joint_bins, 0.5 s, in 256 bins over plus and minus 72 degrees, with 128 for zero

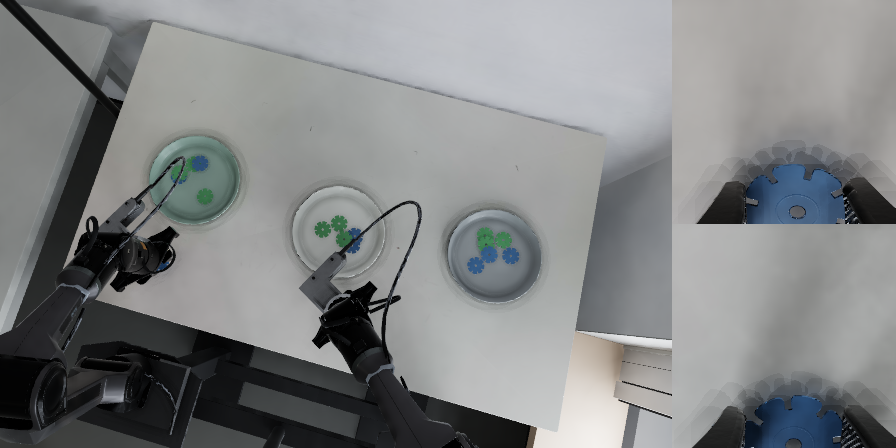R joints 48 109 -59 1 45 -14, 211 -47 17, 0 0 -100, 89 -46 0, 31. L joints 9 86 -31 -5 36 -49, 200 324 17, -1 -1 -100, 89 -45 -1, 32. Camera 224 -37 986, 15 6 -99, 29 -96 -1

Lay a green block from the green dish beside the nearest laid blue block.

128 127 128 128 129 127 117 128 127 127 128 129 128 117
